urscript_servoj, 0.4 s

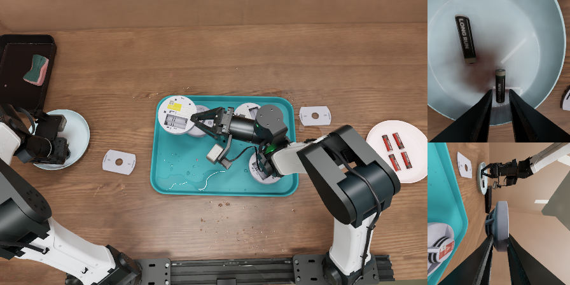R joints 28 120 46 72 -45 -98, 355 78 144, 28 96 -2, -11 6 99, 23. L joints 37 115 73 -41 7 40, 315 461 21, 16 -3 -99, -5 -100 2, 27. Camera 63 35 809, 33 0 -94, -3 -100 -1
servoj([0.4908, 2.0973, 0.8071, 1.2532, -0.7929, -1.7189]) # right
rq_move(193) # right
servoj([0.6400, 1.9995, 1.2659, -0.7193, 0.1152, 0.6907]) # left
rq_move(181) # left

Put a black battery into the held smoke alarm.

servoj([0.4908, 2.0962, 0.8072, 1.2532, -0.7929, -1.7189]) # right
rq_move(255) # right
servoj([0.6333, 1.9778, 1.2881, -0.7521, 0.1044, 0.6882]) # left
rq_move(255) # left
